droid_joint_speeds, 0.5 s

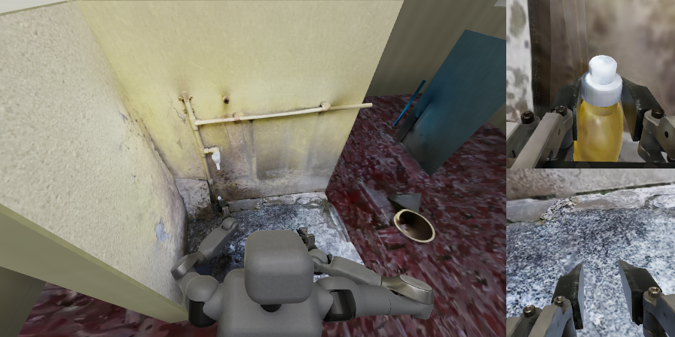R joints -57 13 -14 137 77 -8 49, 421 -213 253, 79 14 -59, 16 -99 -1, 32. L joints 29 -62 23 -75 -52 -1 -55, 710 291 185, 89 37 -27, 38 -93 -2, 30. Camera -127 62 1368, 70 -2 -72, -1 -100 1

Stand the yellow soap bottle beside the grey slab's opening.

[0.00, 0.00, 0.00, 0.00, 0.00, 0.00, 0.00, 0.64, 0.03, 0.00, -0.06, 0.00, 0.03, 0.01, 0.01, 1.00]
